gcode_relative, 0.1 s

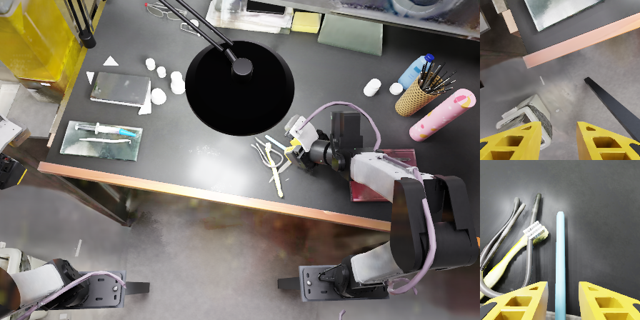R 341 -206 37, 42 52 -74, 79 -61 2, 21. L 240 415 169, 22 -14 -97, -51 -86 1, 23. Camera 1 -1 873, 34 -7 -94, -3 -100 7

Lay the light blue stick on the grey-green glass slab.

T1 G91 G1 X0.6 Y-0.3 Z-4.3 A-0.2 B0.7 C0.1 S19.6
T2 G91 G1 X0.0 Y0.0 Z0.0 A0.0 B0.0 C0.0 S22.9
